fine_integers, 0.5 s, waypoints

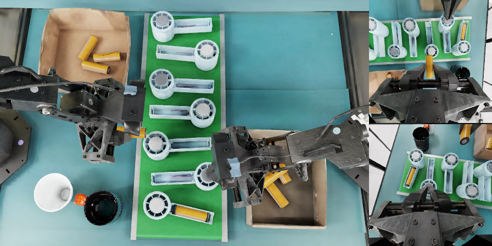R -72 -69 99, -11 63 -77, 99 17 0, 0. L 6 107 145, -4 -40 -92, -100 4 3, 20. Camera -156 -17 781, 27 1 -96, 2 -100 -1
-7227,-6939,9927,-16423,-19497,-5888,0,560,10750,14522,19466,-20182,3773,2005

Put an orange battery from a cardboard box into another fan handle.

-7195,-6894,8843,-16386,-19457,-5934,0,-8559,4746,12032,20332,-19408,4402,0
